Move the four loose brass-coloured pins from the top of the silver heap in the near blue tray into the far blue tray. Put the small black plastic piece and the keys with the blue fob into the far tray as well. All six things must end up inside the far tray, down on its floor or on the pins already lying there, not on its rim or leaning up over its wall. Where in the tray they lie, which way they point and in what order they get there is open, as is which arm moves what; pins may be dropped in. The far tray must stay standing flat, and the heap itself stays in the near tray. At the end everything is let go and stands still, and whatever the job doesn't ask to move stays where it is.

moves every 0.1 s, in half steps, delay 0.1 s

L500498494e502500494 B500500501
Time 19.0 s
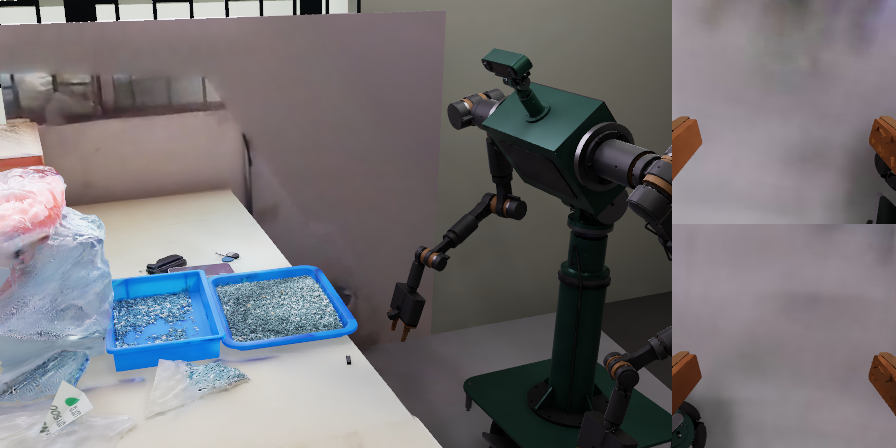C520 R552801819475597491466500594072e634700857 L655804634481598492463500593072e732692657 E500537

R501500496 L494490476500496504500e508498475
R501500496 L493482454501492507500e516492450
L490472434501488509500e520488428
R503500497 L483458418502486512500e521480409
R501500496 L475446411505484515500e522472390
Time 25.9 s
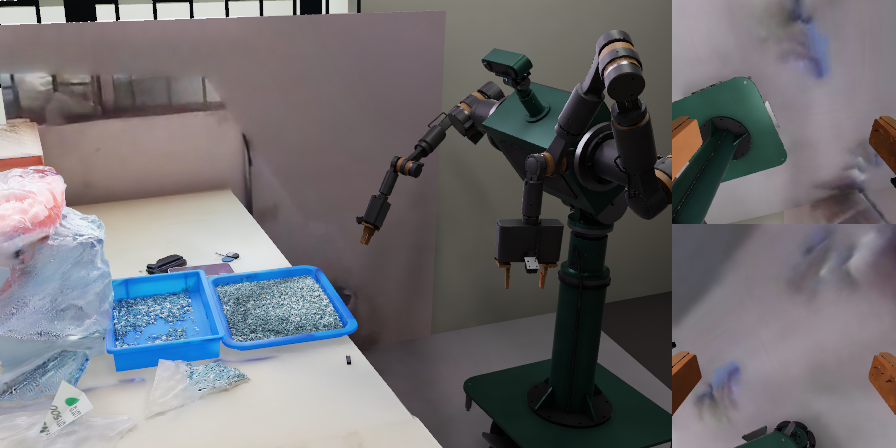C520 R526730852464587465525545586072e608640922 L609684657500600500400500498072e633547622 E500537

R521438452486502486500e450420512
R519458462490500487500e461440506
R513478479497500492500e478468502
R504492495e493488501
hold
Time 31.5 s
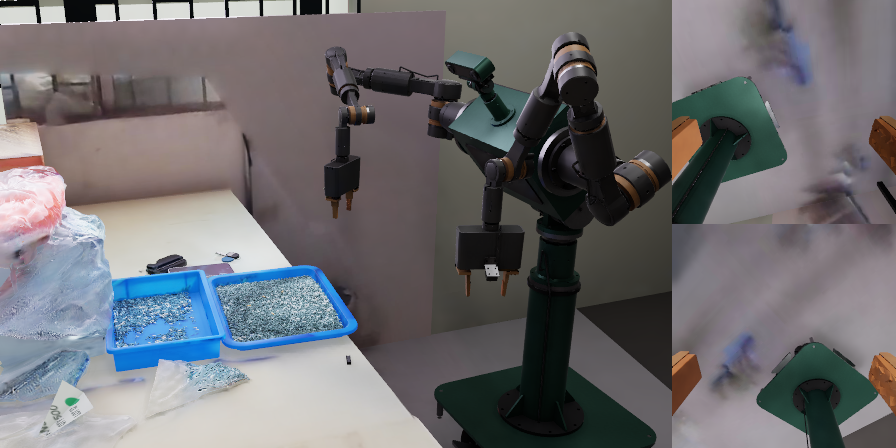C520 R505683784500600500549500587072e501585857 L584684646500600500400500498072e608547611 E500537

B520501500
B519501500
B519501500
B519501500
B519502500
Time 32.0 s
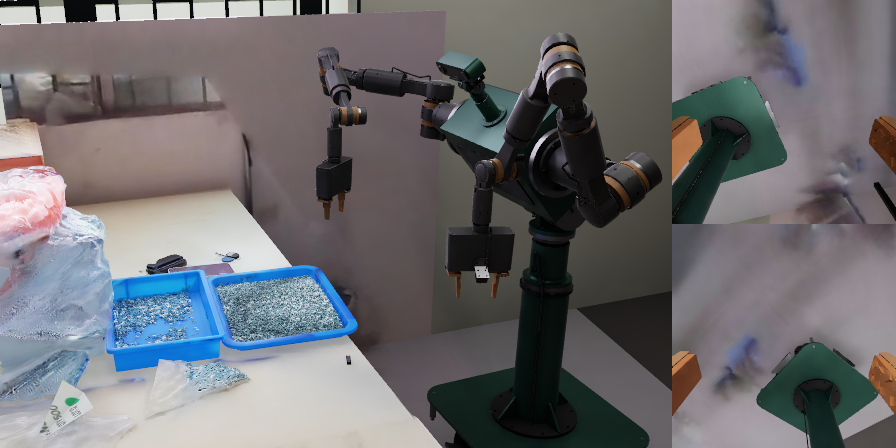C520 R499683782500600500549500587072e495585854 L578684644500600500400500498072e602547609 E500537

B520502500
B520502500
B520501500
B520501500
B520501500
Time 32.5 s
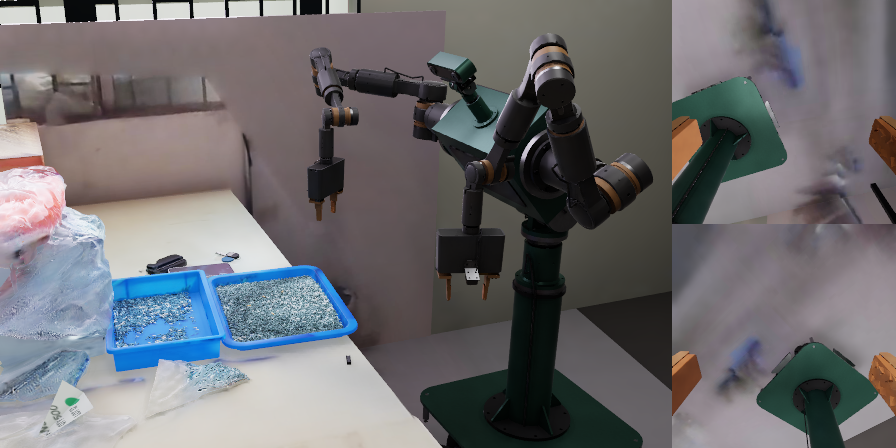C520 R492683779500600500549500587072e489585851 L572684641500600500400500498072e596547606 E500537

B519501500
B519501500
B519502500
B519502500
B520502500
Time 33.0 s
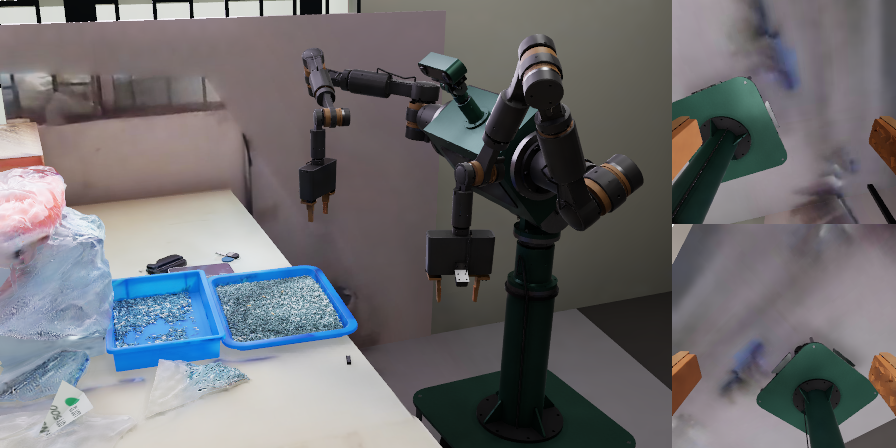C520 R487683777500600500549500587072e484585849 L567684639500600500400500498072e591547604 E500537

B520501500
B520501500
B520501500
B520501500
B520501500
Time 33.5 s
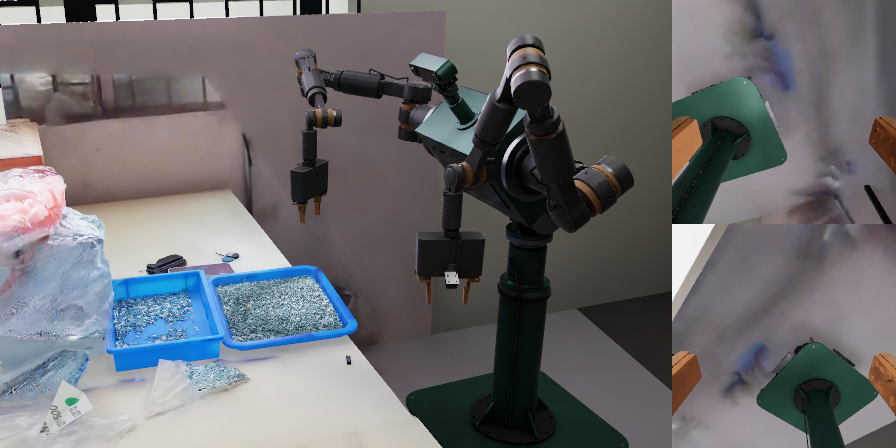C520 R481683774500600500549500587072e478585847 L561684637500600500400500498072e585547601 E500537

B520502500
B519502500
B519502500
B519501500
B519501500
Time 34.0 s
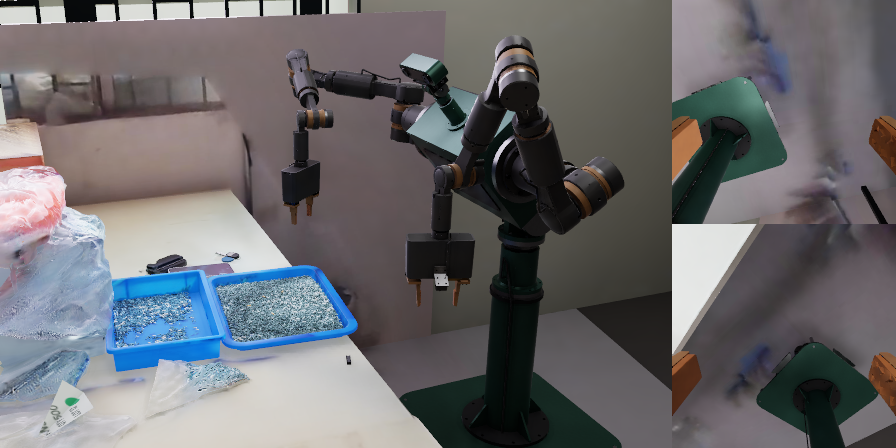C520 R476683772500600500549500587072e472585844 L555684634500600500400500498072e579547599 E500537

B520501500
B520501500
B520501500
B520502500
B519502500
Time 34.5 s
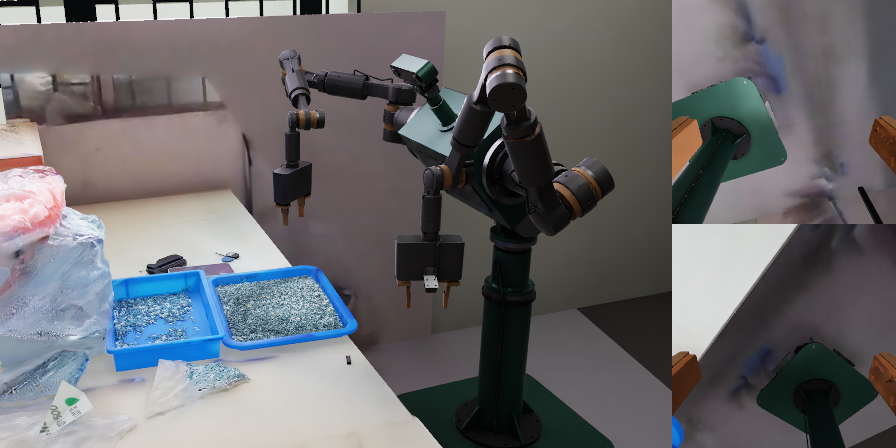C520 R470683769500600500549500587072e467585842 L549684632500600500400500498072e573547596 E500537

B519502500
B519501500
B519501500
B520501500
B520501500
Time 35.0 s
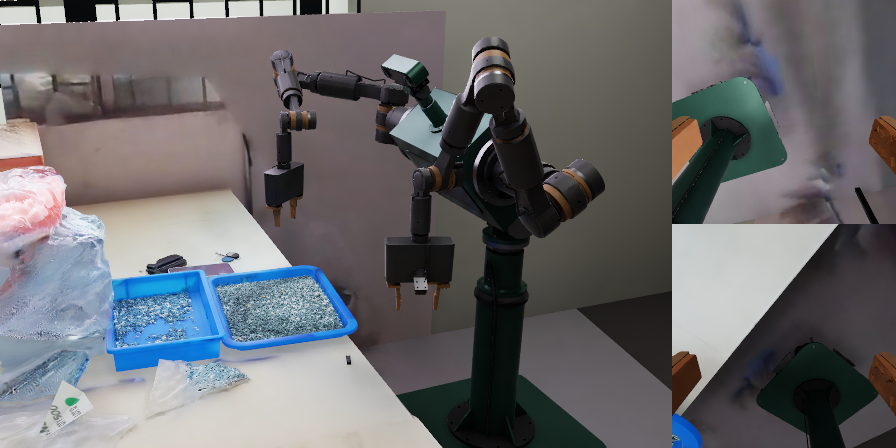C520 R464683767500600500549500587072e461585839 L543684629500600500400500498072e568547594 E500537

B520501500
B520502500
B520502500
B519502500
B519501500
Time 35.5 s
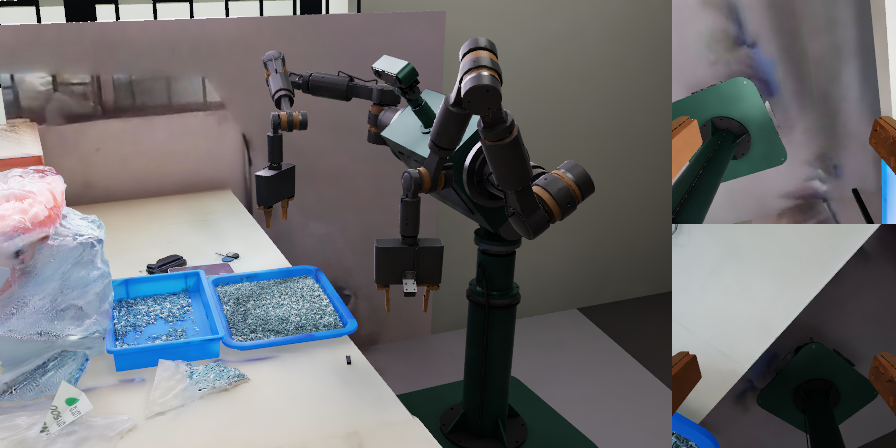C520 R458683764500600500549500587072e454585837 L537684626500600500400500498072e561547591 E500537

B519501500
B519501500
B520501500
B520501500
B520502500
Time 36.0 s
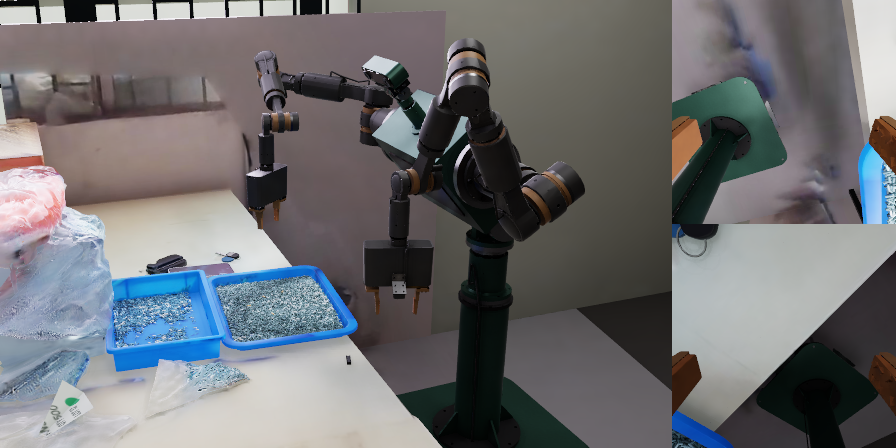C520 R452683762500600500549500587072e449585834 L531684624500600500400500498072e555547589 E500537

B520502500
B520502500
B519501500
B519501500
B519501500
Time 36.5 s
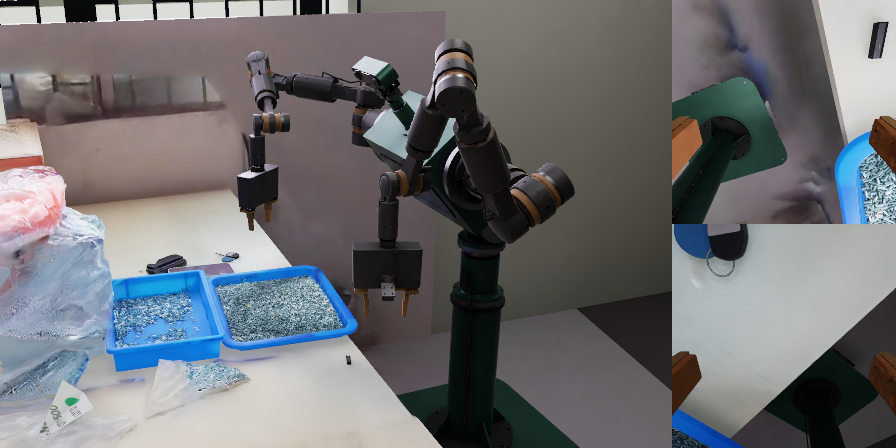C520 R447683759500600500549500587072e443585832 L526684622500600500400500498072e550547586 E500537

B520501500
B520501500
B520502500
B520502500
B519502500
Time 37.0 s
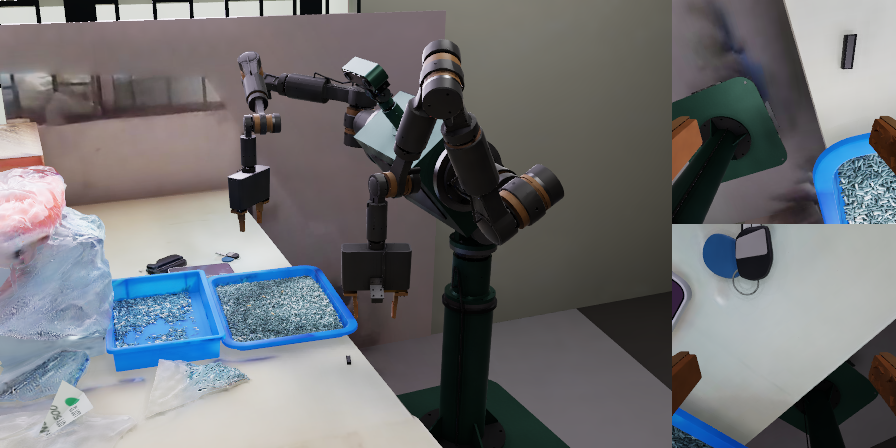C520 R441683757500600500549500587072e438585830 L520684619500600500400500498072e544547584 E500537

B519501500
B519501500
B519501500
B520501500
B520501500
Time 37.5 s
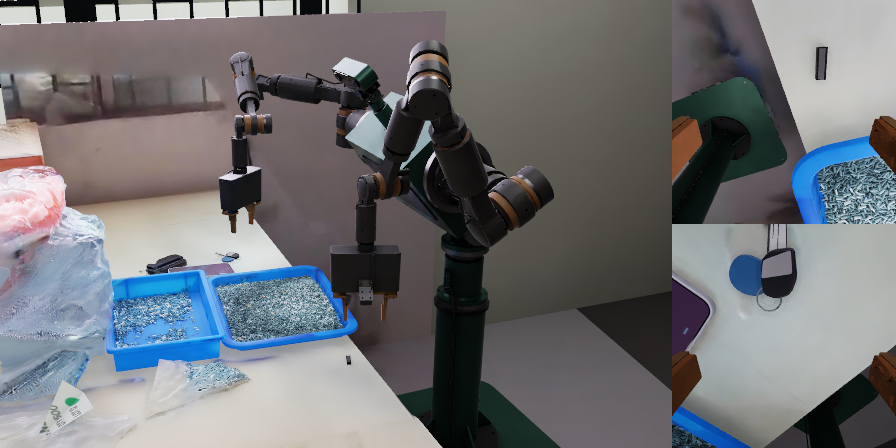C520 R435683755500600500549500587072e432585827 L514684617500600500400500498072e539547581 E500537

B520501500
B520502500
B515502500
B510502500
B505501500
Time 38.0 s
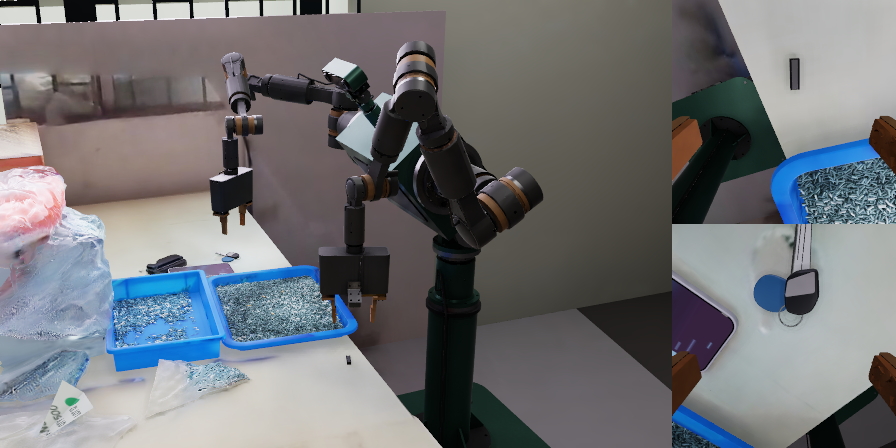C520 R430683752500600500549500587072e427585825 L509684615500600500400500498072e534547579 E500537

hold
hold
hold
E500625
E500625
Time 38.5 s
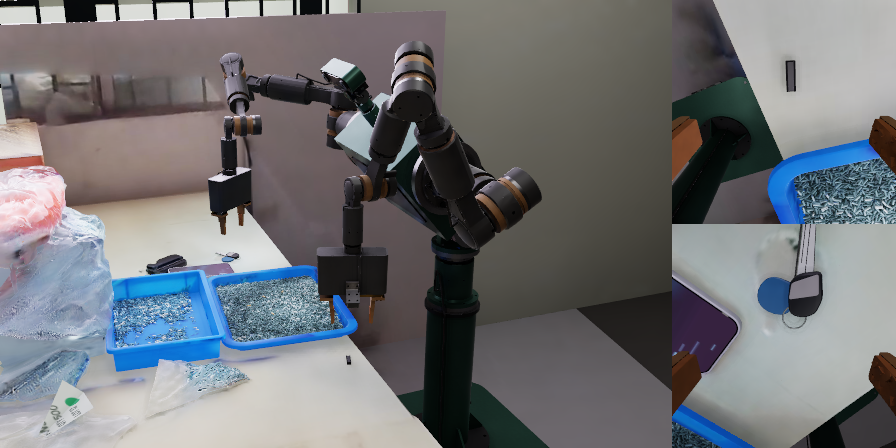C520 R430683752500600500549500587072e426585825 L509684614500600500400500498072e533547579 E500542

E500582
E500522
hold
hold
Le497500501
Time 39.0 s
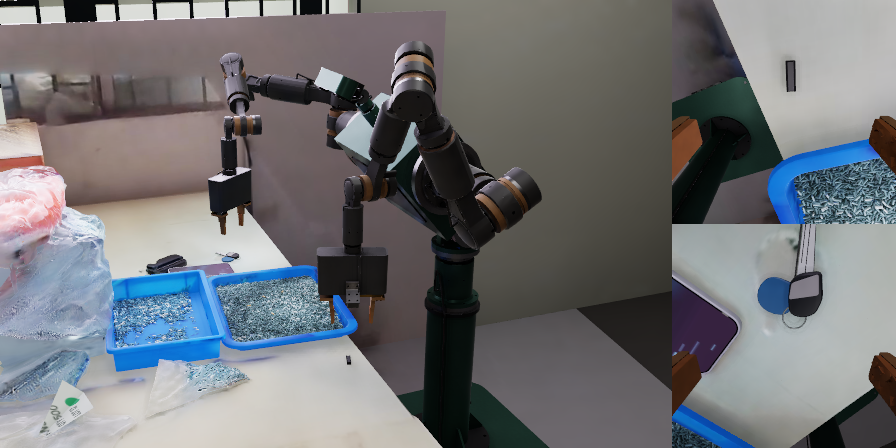C520 R430683752500600500549500587072e426585825 L509684615500600500400500498072e533548579 E500562

L500502500500506500500e497502501
L498504499500512500500e496504499
L501504498500516500500e494504498
L501504498498520499500e494504498
L498506499498524499500e493506497
L498506499501530498500e493508495
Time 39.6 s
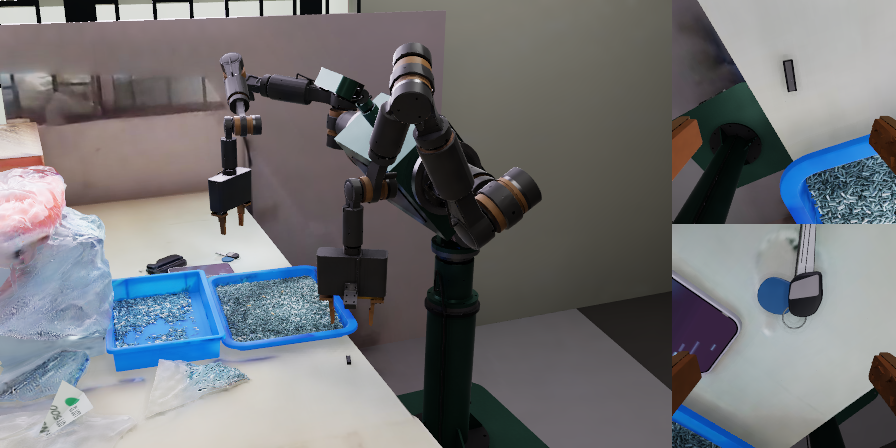C520 R430683752500600500549500587072e426585825 L509685615500600500401500515072e532548579 E500562

L501506498501534498500e494508493
L499508497500536500500e492508493
L499510497500540500500e490510494
L501510498500544500500e490510494
L501510498501546498500e490512492
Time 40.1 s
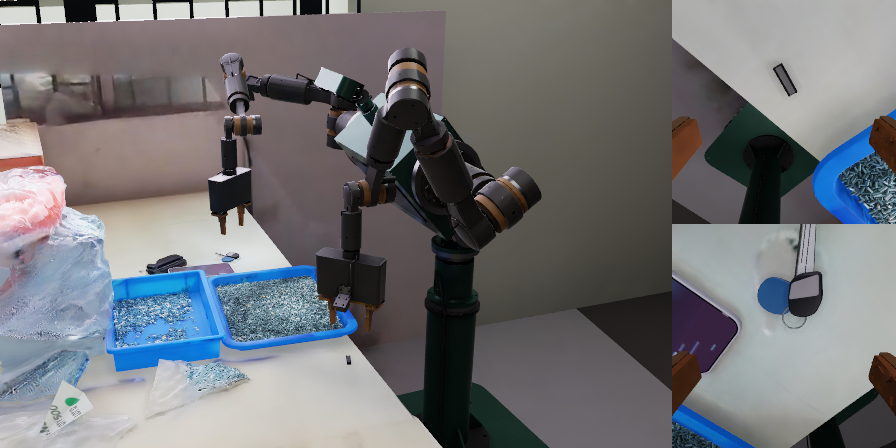C520 R430683752500600500549500587072e426585825 L508687614500600500414500551072e530551577 E500562

L501512498499550497500e488512491
L498512499500552500500e488512493
L498512499501552498500e490512492
L499512497501554498500e488514491
L498512499500556500500e489514489
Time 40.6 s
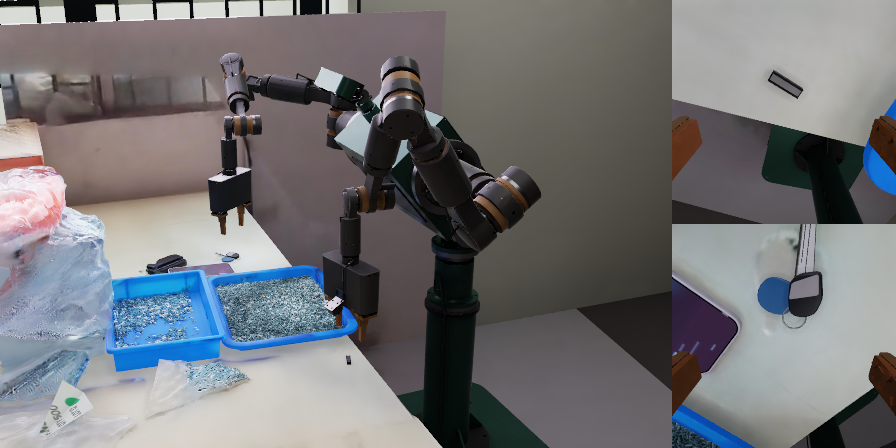C520 R430683752500600500549500587072e426585825 L508690613500600499455501589072e527554575 E500562

L501512498500556500500e488514491
L501514498501558498500e488514491
L501514498501560498500e487516490
L500514500501558498500e488516491
L500514500501558498500e488516491
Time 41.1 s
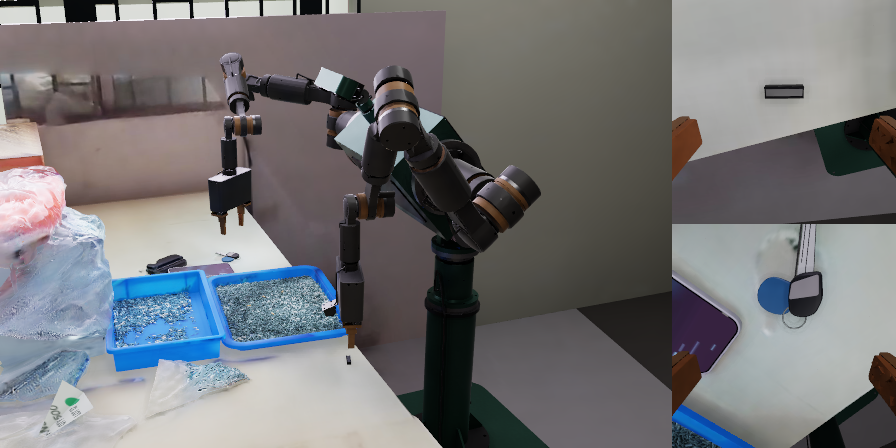C520 R430683752500600500549500587072e426585825 L508693613501600499506500600072e524558572 E500562

L500514500501558498500e488516491
L500512500500556500500e491516490
L500512500502556501500e491516490
L502514501501556498500e490516492
L502512501501552498500e490516494
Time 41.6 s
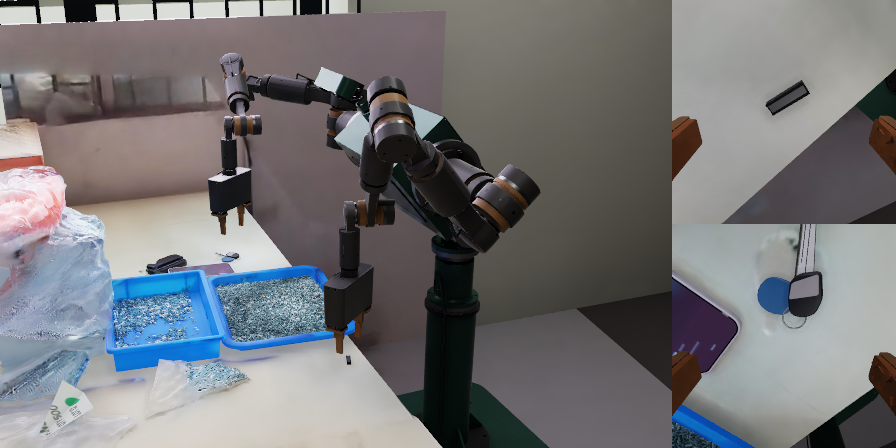C520 R430683752500600500549500587072e426585825 L508697612501600499558500582072e522562570 E500562

L501512503503552499500e492514493
L499512502500550500500e492514493
L500512500500546500500e491514494
L501510503503544499500e494512493
L501510503500542500500e494512493
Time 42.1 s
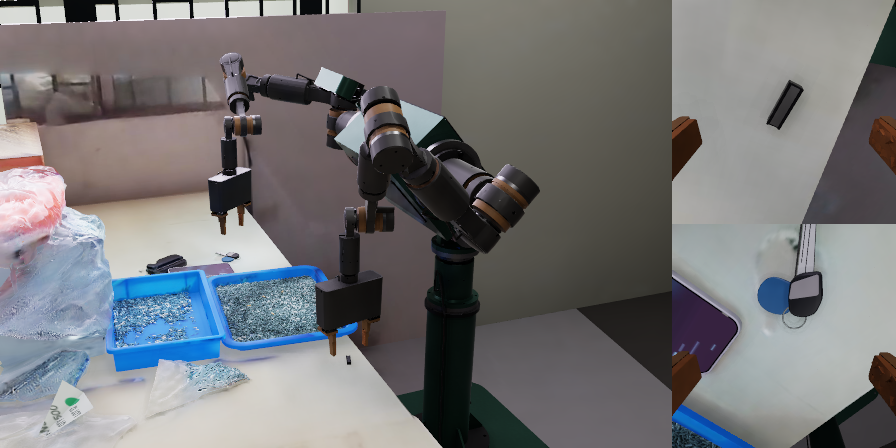C520 R430683752500600500549500587072e426586825 L508700612501600500589500546072e520565568 E500562

L502510501500538500500e493512495
L502508501502534501500e496510494
L500506500500530500500e496508494
L502506501501526498500e494508498
L501506503502520501500e496506499
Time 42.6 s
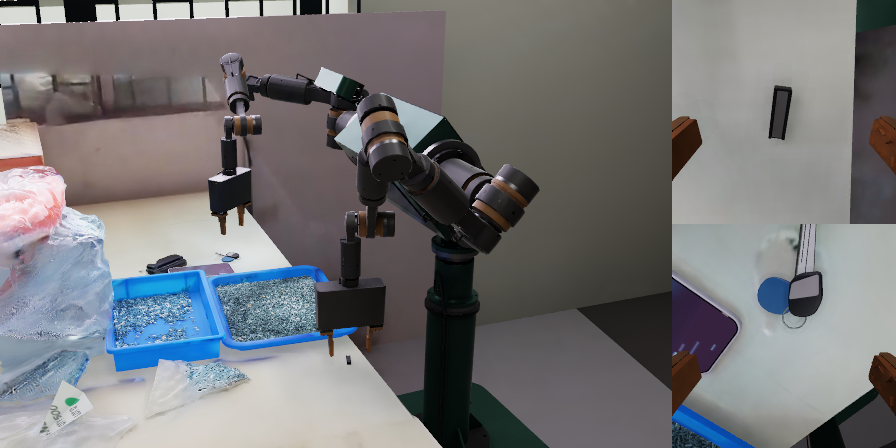C520 R430683752500600500549500587072e426586825 L508702612500600500599500515072e518568567 E500562

L499504502500516500500e496506499
L502502501500512500500e496506499
L499502502500508500500e498502499
Le497502501
hold
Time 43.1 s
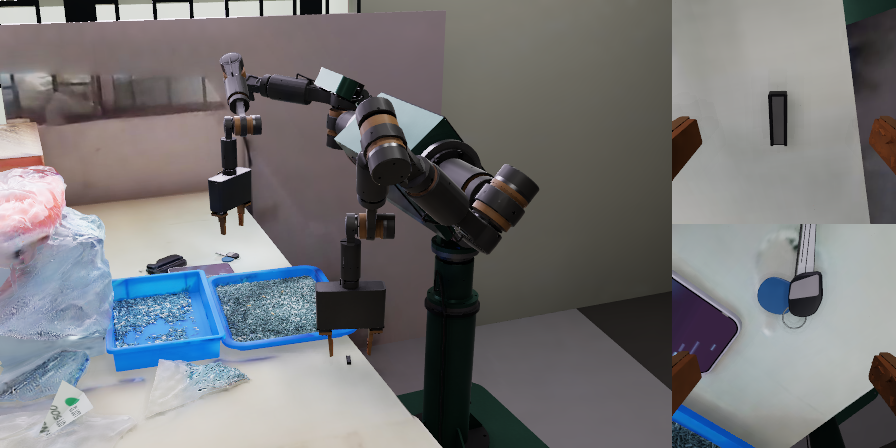C520 R430683752500600500549500587072e426586825 L508702613500600501600500506072e518569566 E500562

hold
hold
hold
L500502500500500500460
L498504499500500500460
L498504499500500500462
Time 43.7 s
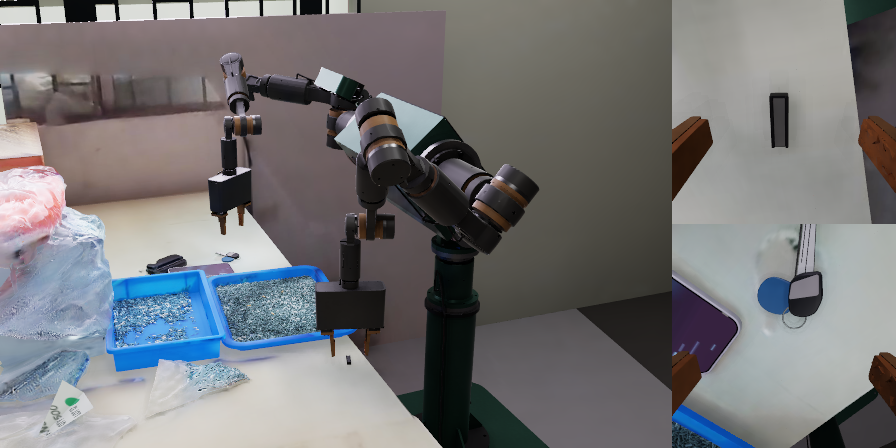C520 R430683752500600500549500587072e426586825 L507703613500600501600500506051e518569566 E500562

L499504502500500500474
L499506502500498500485
L498506499500500500495
L500506500
L500504500
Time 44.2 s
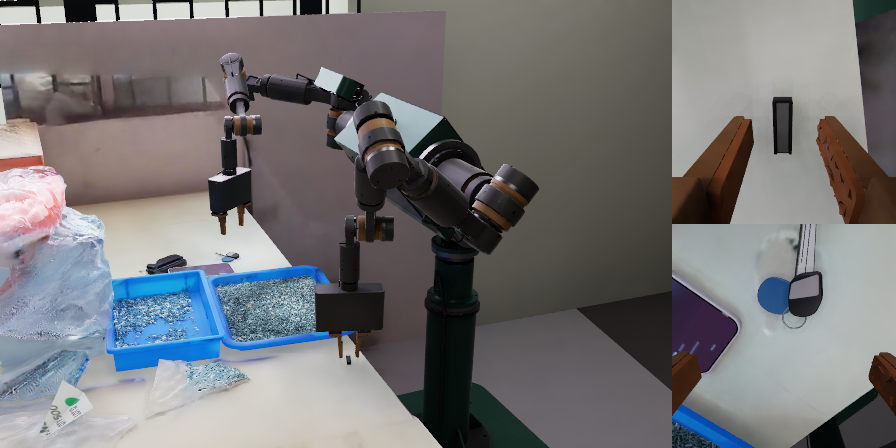C520 R430683752500600500549500587072e426586825 L507704613500600501600500506026e517571566 E500562

L498504499e498512488
L497506501e498514488
L499504502
L500504500
L500504500
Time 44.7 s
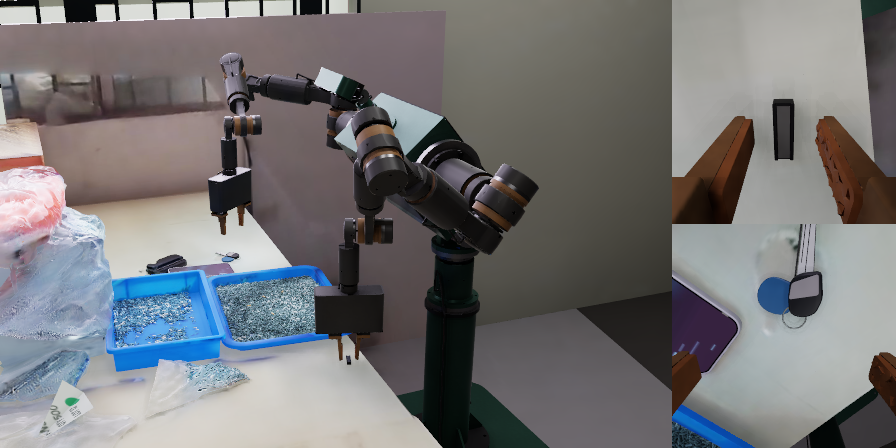C520 R430683752500600500549500587072e426586825 L507705613500600501600500506026e516573565 E500562

L500506500
L500506500
L500506500
L500504500
L500504500
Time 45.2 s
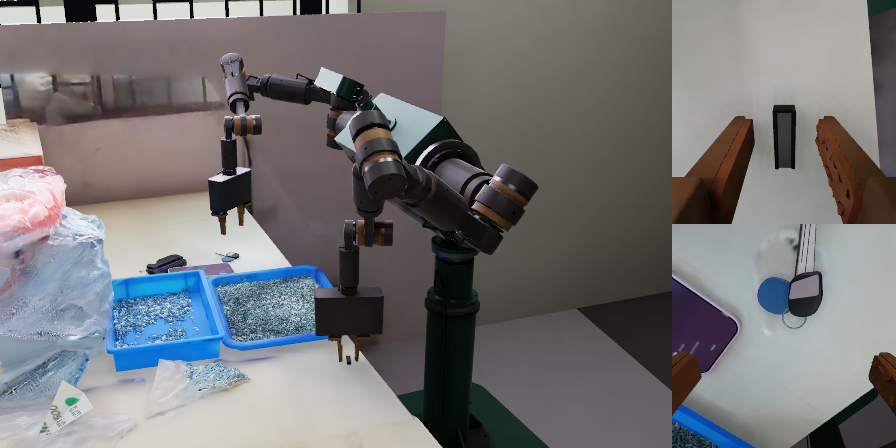C520 R430683752500600500549500587072e426585825 L507706613500600501600500505026e516574564 E500562

L500506500
L500506500
L500500500
L500500500
hold
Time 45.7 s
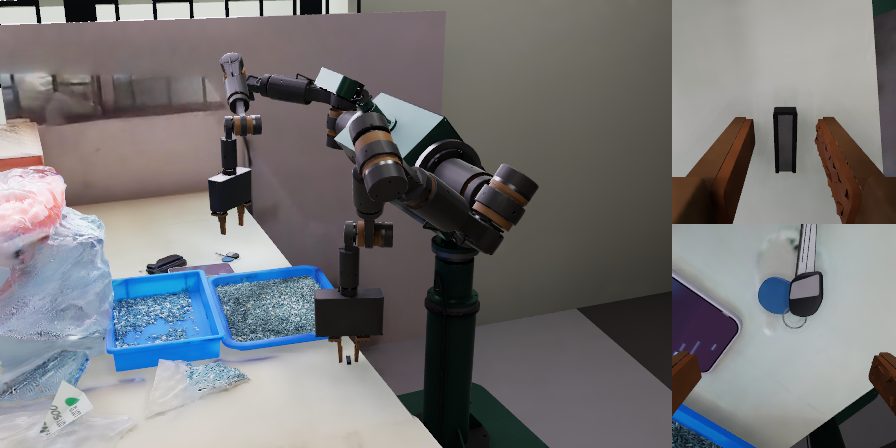C520 R430683752500600500549500587072e426585825 L507707613500600501600500506025e516575564 E500562

L500500500
L502498501
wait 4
L500500500500500500475
L500500500500500500475
L500500500500500500484
L500500500500500500493
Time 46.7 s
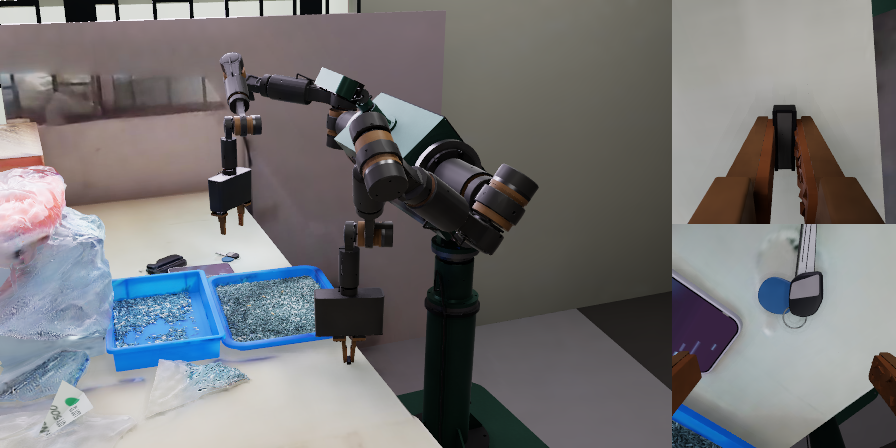C520 R430683752500600500549500587072e426585825 L507706613500600501600500506007e517573564 E500562

L500500500500500500493
L500500500500500500493
L493478501
L488454504
L458434509503486503493
L431424515506472507493
L417426518507466509493
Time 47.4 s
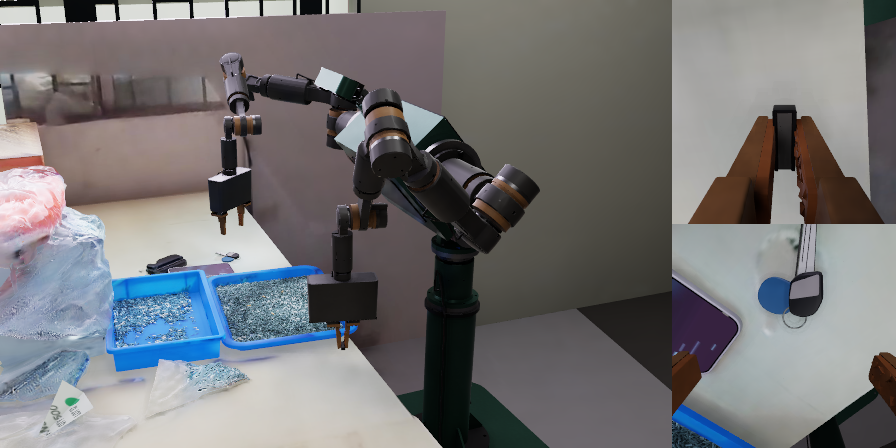C520 R430683752500600500549500587072e426585825 L500694615499600503599501517007e522564567 E500562

L419434519507466509493
L416434520507468509493
L416434520508468507493
L416436520508468507494
L417438518508468507494
